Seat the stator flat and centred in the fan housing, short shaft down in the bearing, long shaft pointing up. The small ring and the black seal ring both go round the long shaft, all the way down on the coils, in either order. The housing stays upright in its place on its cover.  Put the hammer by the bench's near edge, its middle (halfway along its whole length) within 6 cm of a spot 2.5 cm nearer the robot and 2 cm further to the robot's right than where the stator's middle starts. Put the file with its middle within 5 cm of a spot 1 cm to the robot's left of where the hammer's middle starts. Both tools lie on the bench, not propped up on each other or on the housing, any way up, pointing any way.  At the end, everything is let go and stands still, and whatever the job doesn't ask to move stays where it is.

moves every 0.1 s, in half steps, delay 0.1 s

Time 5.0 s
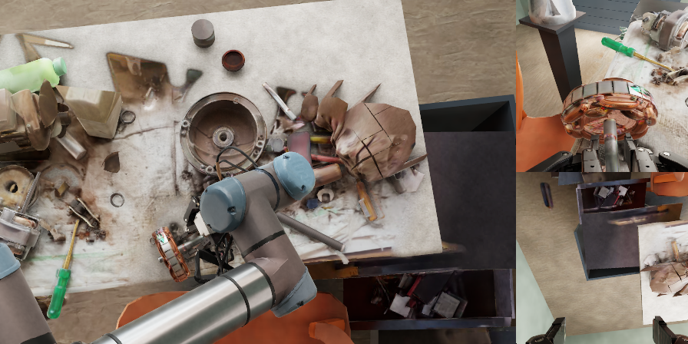C579 R626709268503588548400500506088 L467804273438573470456500590029

L493506495
L493504495
L492504497
L492504497
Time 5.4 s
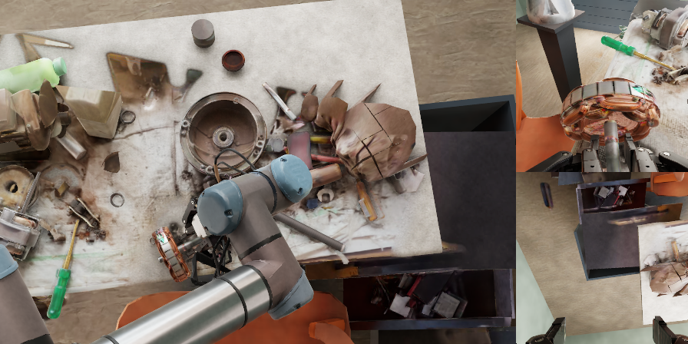C579 R626709268503588548400500506088 L466805272438573471457500590029

L494504497
L494504497
L494504497
L494504497
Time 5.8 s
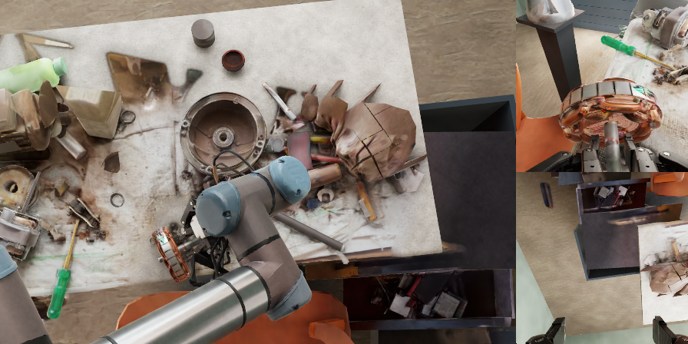C579 R626709268503588548400500506088 L465806272438573471457500590029

L494504497
L492504497
L492504497
L492504497
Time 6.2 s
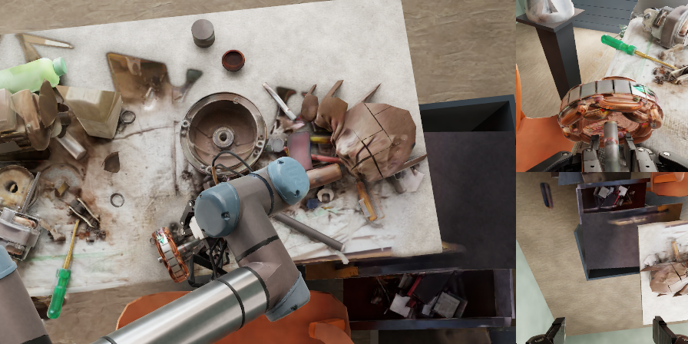C579 R626709268503588548400500506088 L465806272439573471457500590029

L494504497
L496502498
hold
hold
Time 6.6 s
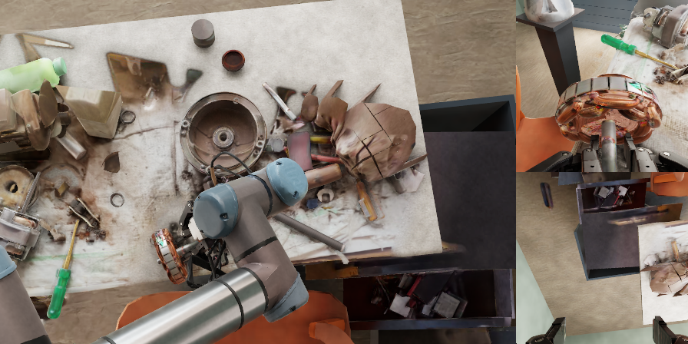C579 R626709268503588548400500506088 L464807272439573471457500590029

hold
L515478508
L532458516
L549438524
L561426530
L549442524
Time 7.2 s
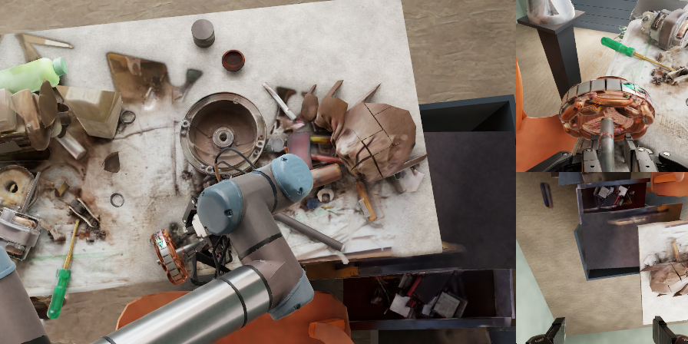C579 R626709268503588548400500506088 L467803273439573471457500590029

L534460516
L521478511
L511490505
L506496503
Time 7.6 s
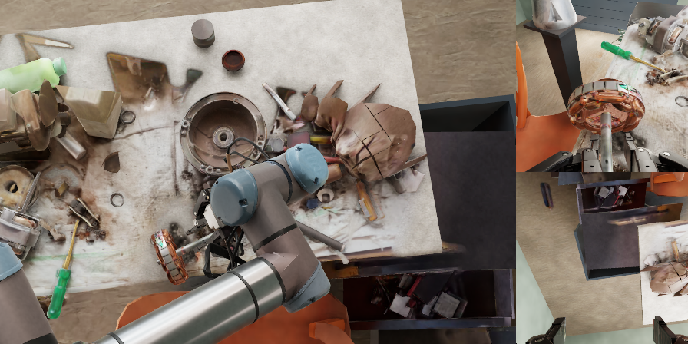C579 R626709268503588548400500506088 L472797275439573471457500590029

hold
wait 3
L500502498500498500500
L497500492500492500500
L493500489500490500500
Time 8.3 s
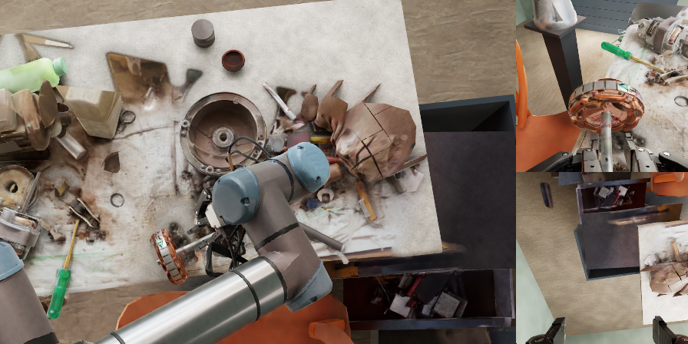C579 R626709268503588548400500506088 L473796275439573471457500590029

L493500489500490502500
L493500493500494500500
L497498496
L496498498
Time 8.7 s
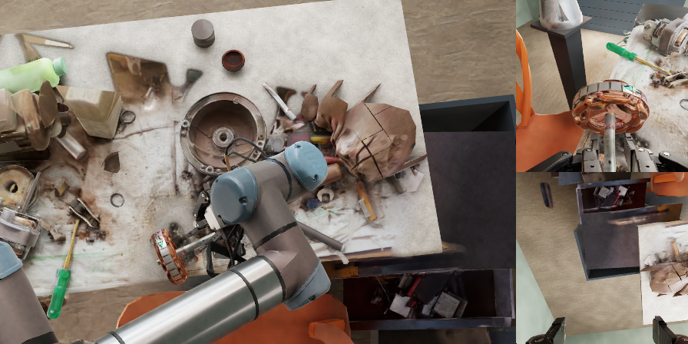C579 R626709268503588548400500506088 L472797274440573468454500589029

hold
hold
hold
hold
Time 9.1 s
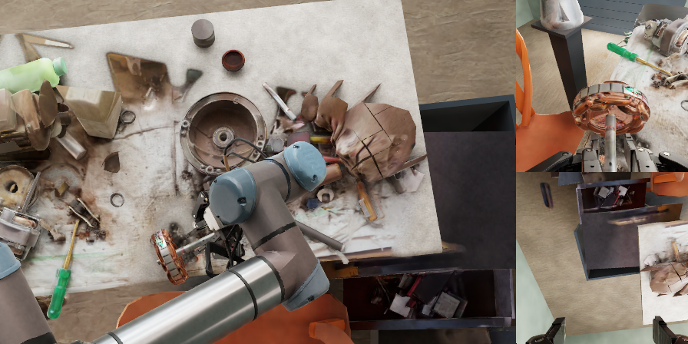C579 R626709268503588548400500506088 L472797274440573468453500588029

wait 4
L496506498
L491512495
L489516495
L485520492
L483522492
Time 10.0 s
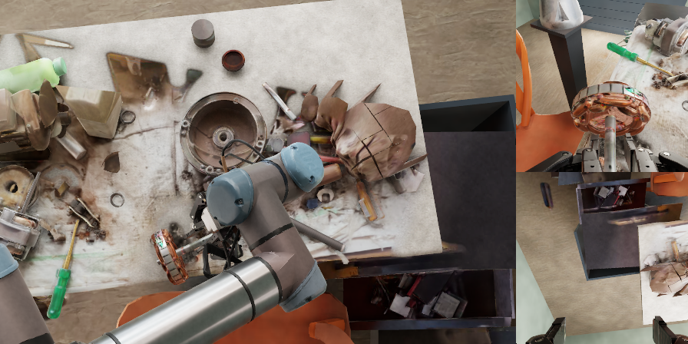C579 R626709268503588548400500506088 L471797274440573468453500588029

L483522490
L483522490
L483520490
L485520492
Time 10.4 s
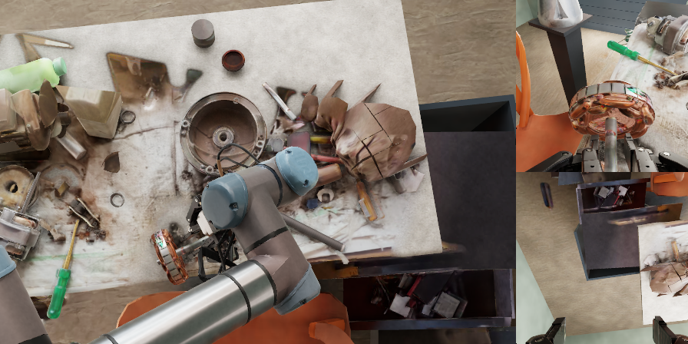C579 R626709268503588548400500506088 L469800272440573468453500588029

L487516492
L487516494
L489514495
L489514495
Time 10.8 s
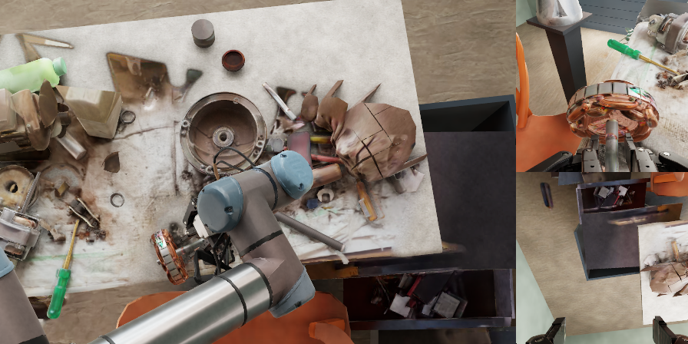C579 R626709268503588548400500506088 L467802271440573468453500588029

L491512495
L491512495500502500500
L491510495
L492508497
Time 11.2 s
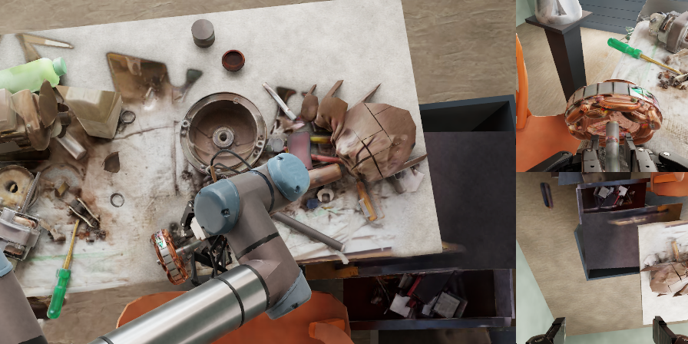C579 R626709268503588548400500506088 L466804271440573468453500588029

L494506497
L496506498
L496506498
L496506498
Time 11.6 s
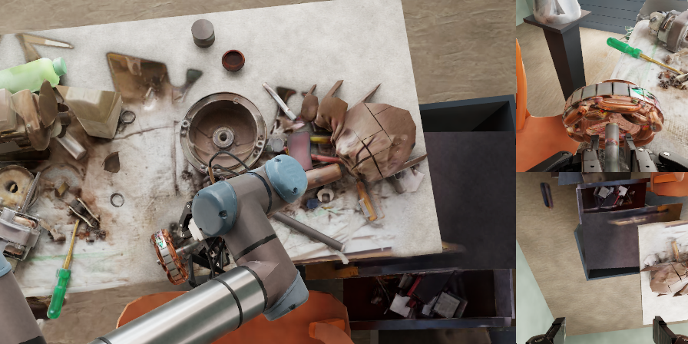C579 R626709268503588548400500506088 L465805271440573468454500589029

L496506498
L496506498
L496506498
L494506497
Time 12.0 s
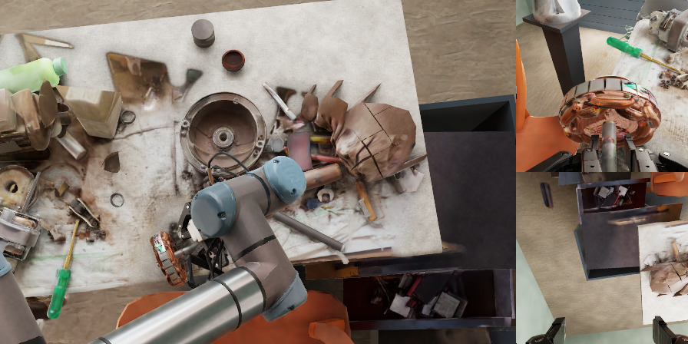C579 R626709268503588548400500506088 L465805270440573468454500589029

L495506495
L495506495
L495506495
L495506495
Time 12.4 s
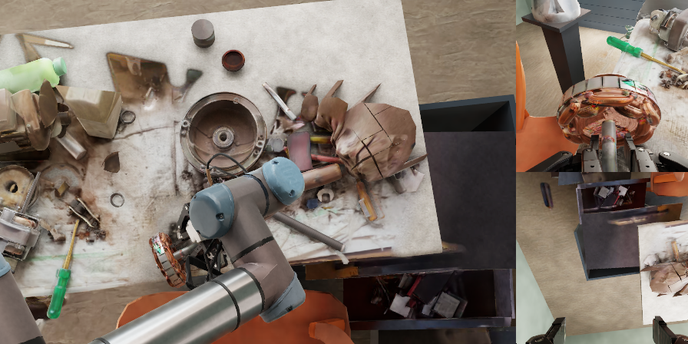C579 R626709268503588548400500506088 L464806270440573468454500589029

L496504498
L498504498
hold
hold
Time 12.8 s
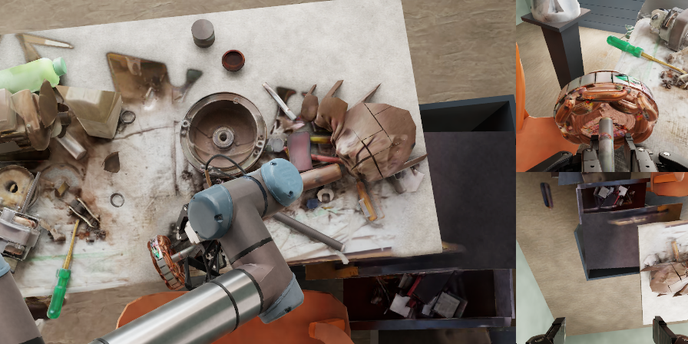C579 R626709268503588548400500506088 L463807270440573468454500589029

hold
L501502494
L503504488
L503504488
L503502490
L503500494500500500470
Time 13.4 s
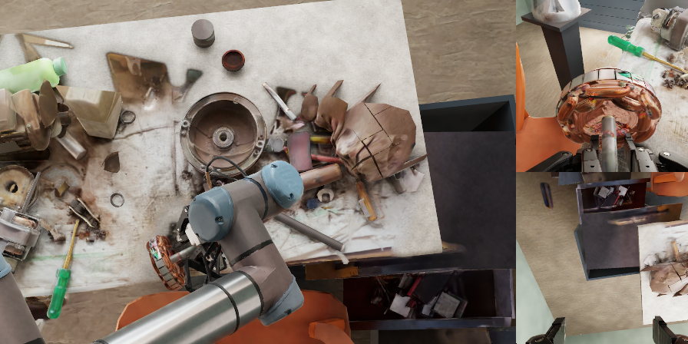C579 R626709268503588548400500506088 L464807269440573469454500589029

L500500496500500500470
L500500498500500500470
hold
L500500500500500500478
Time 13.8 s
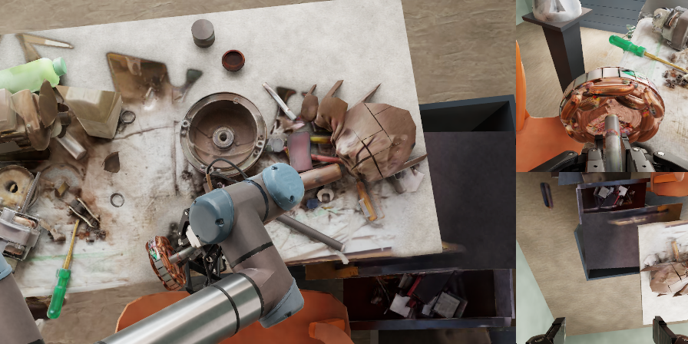C579 R626709268503588548400500506088 L464807268440573469454500589017

L500500500500500500486
L500500502500500500486
L500500502500500500486
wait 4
L500484500
L500470500
L503464508503502492490
L506460515504504484490
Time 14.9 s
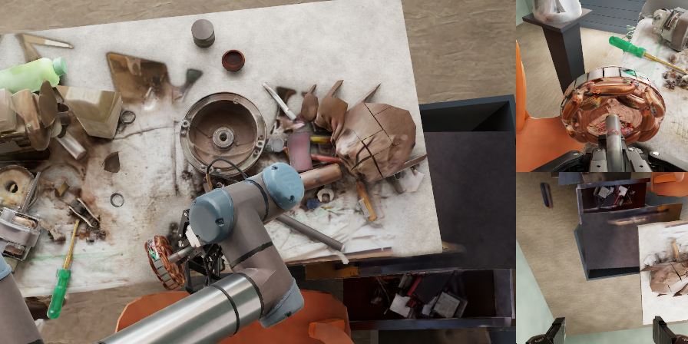C579 R626709268503588548400500506088 L464806268440573469454500589013

L512458532508508471490
L519458547509510459490
L521456557512512451490
L525454563513514445490
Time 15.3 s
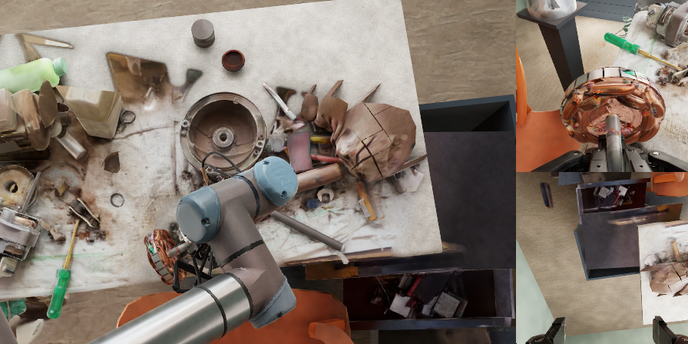C579 R626709268503588548400500506088 L465802271447580472456503590013

L526452568513514441490
L528450568513516439490
L528450570513516439490
L530450570513516439490
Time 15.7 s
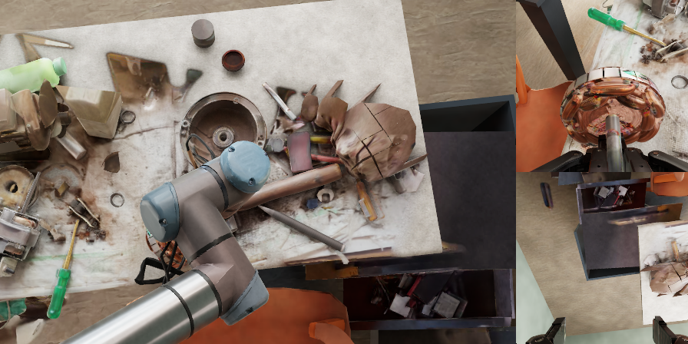C579 R626709268503588548400500506088 L468796280466592479463508593013

L530450570513516439490
L530450570513516439490
L530450570513516439490
L530450570514516437490
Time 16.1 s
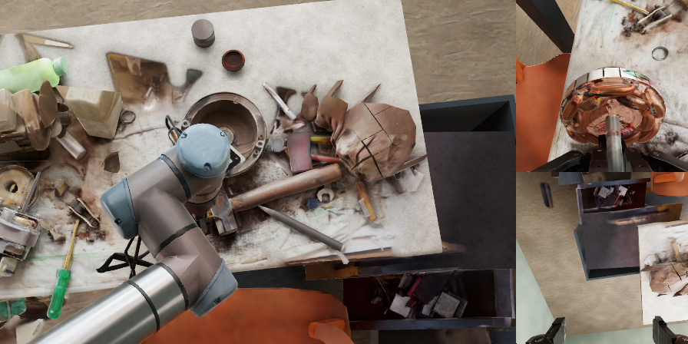C579 R626709268503588548400500506088 L472791288489598486472511595013

L530448570514514437490
L530448570516514437490
L530446572516514437490
L530446572515516439490
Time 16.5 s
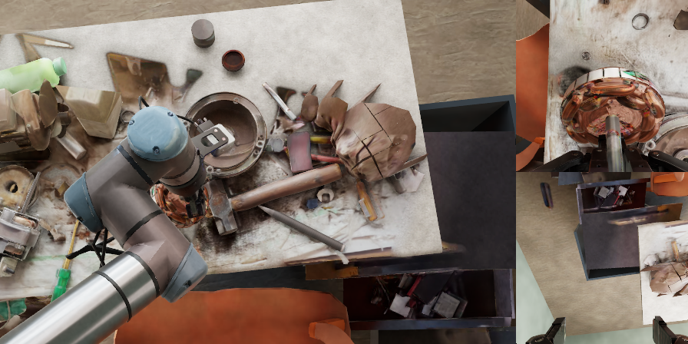C579 R626709268503588548400500506088 L475785297514599491480512597013

L530446572515516439490
L530446570515516439490
L528448570513516439490
L528450570513516439490
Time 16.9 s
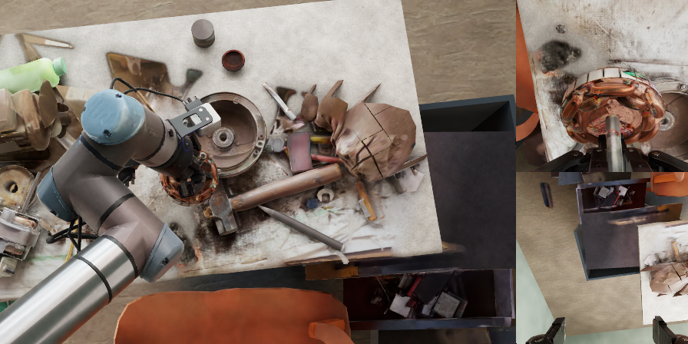C579 R626709268503588548400500506088 L479779305538592495490510599013

L528448570514516437490
L528448570514516437490
L530446570514516437490
L530444570516516437490
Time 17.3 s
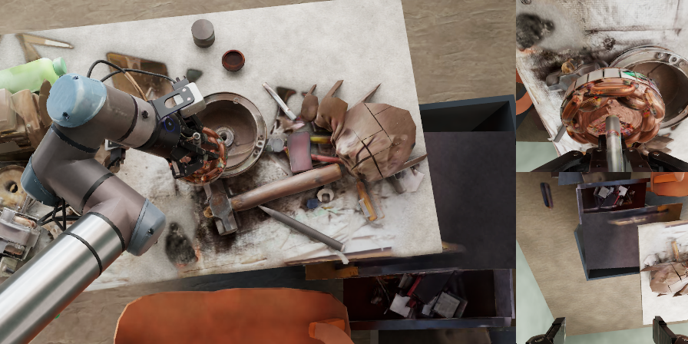C579 R626709268503588548400500506088 L482774314560580496498506600013

L522456553512512453490
L516468536508508467490
L508480521506504481490
L505488511503502490490
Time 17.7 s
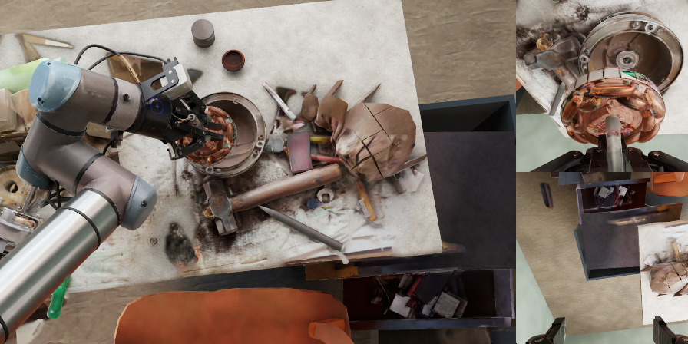C579 R626709268503588548400500506088 L485769321575566496504501600013

L503492504
L504492502
L504494500
L504494500
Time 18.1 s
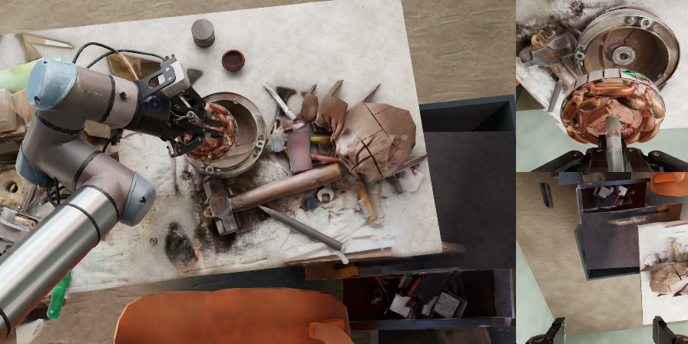C579 R626709268503588548400500506088 L485768321577564496504501600013

L505504507
L509512511500502496490
L510522515
L512526520499500494490
L512530520499500494490
L512530520499500494490
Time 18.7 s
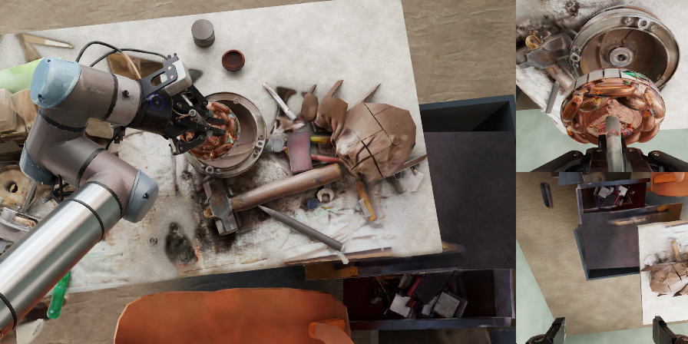C579 R626709268503588548400500506088 L486771323577563496505501600013

L512532518499500494490
L512532516501500494490
L510530513501500494490
L510530513501500494490
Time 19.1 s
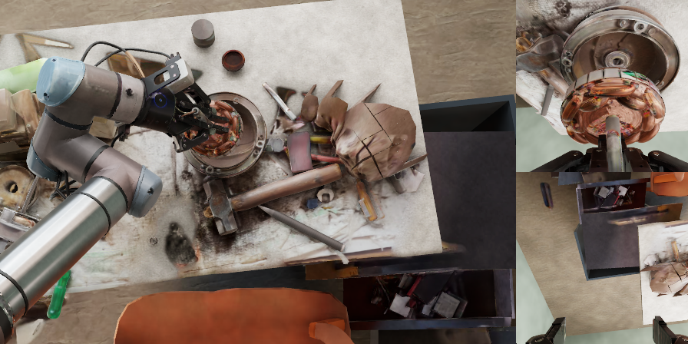C579 R626709268503588548400500506088 L487775325579562496504501600013

L509530511499500494490
L507530511499500492490
L507528509499500492490
L505528507499500494490
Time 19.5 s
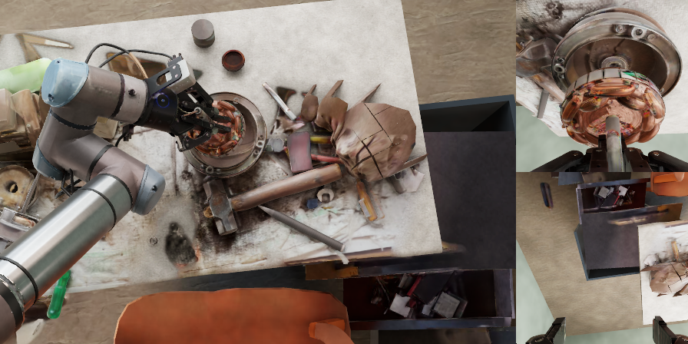C579 R626709268503588548400500506088 L488780327580560496504501600013

L505520505
L504520502500502496490
L504518502500502496490
L504514502
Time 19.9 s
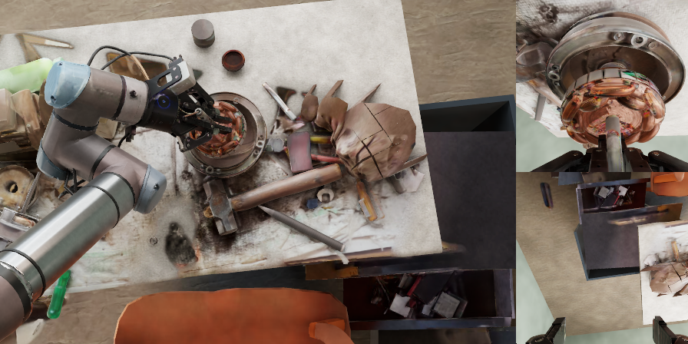C579 R626709268503588548400500506088 L488783327581559495504502600013

L504514500
L504514500
L502514500
L502514500
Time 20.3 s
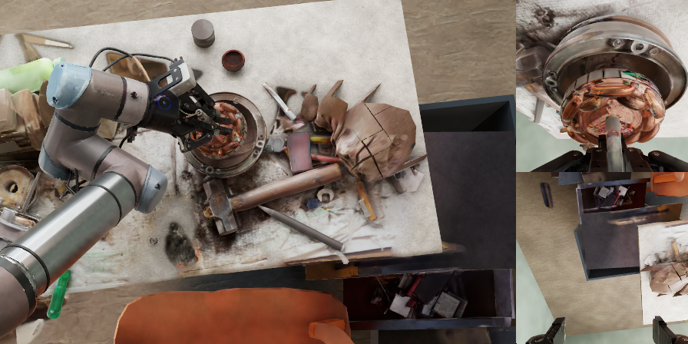C579 R626709268503588548400500506088 L488786327581558495505502600013

L502514500
L502514498
L502512498
L502510498
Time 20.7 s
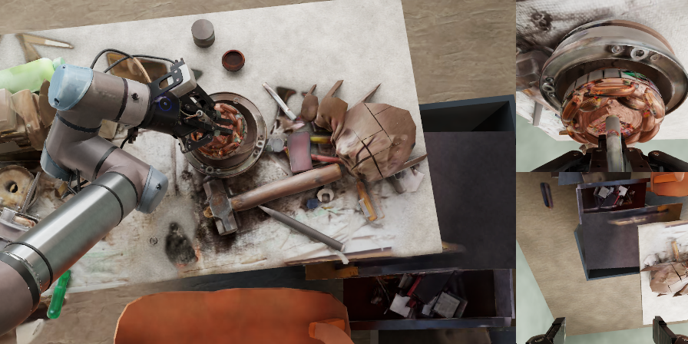C579 R626709268503588548400500506088 L488788328581558495505502600013

L502510498
L502510498
L502508498
L502506498
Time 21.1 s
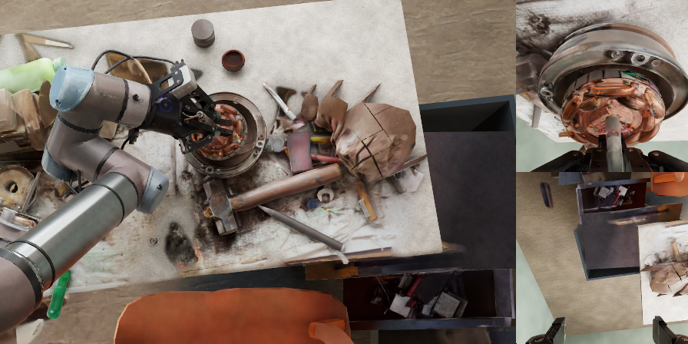C579 R626709268503588548400500506088 L488789328581558495505502600013

L500506498
L500506498
L500506498
L500506498
